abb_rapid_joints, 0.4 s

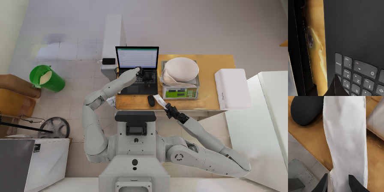R joints 53 -68 -8 137 -44 -26 0, 316 -231 118, 53 48 -70, 68 -73 1, 24. L joints 53 25 -68 -86 -33 -37 53, 584 -113 140, 0 -61 -80, 0 80 -61, 0. Camera 46 -36 1338, 30 0 -95, 1 -100 0
T_ROB_R: MoveAbsJ [53.3,-68.1,-8.4,137.2,-44.2,-25.8,-0.3], vmax, fine, tool0;
T_ROB_R: g_MoveTo 23.6;
T_ROB_L: MoveAbsJ [52.7,25.4,-68.1,-85.9,-32.9,-36.6,53.5], vmax, fine, tool0;
T_ROB_L: g_MoveTo 0.0;

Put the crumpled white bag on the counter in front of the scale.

T_ROB_R: MoveAbsJ [58.7,-72.0,-22.2,126.3,-30.5,-15.9,35.0], vmax, fine, tool0;
T_ROB_R: g_MoveTo 17.2;
T_ROB_L: MoveAbsJ [52.6,25.5,-68.1,-85.8,-32.6,-36.3,53.6], vmax, fine, tool0;
